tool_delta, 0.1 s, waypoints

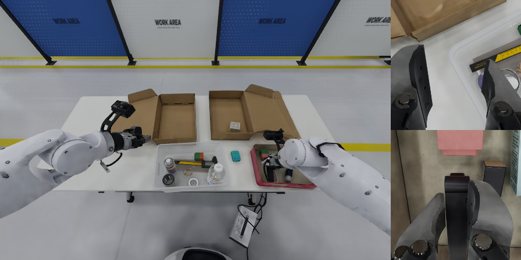R 316 629 263, -1 96 28, 100 2 -3, 17. L -196 469 306, 42 67 62, 88 -14 -45, 40. Camera 682, -1 82 58, 100 1 0

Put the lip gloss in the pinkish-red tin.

R494501511500499500496 L496477487512498502501
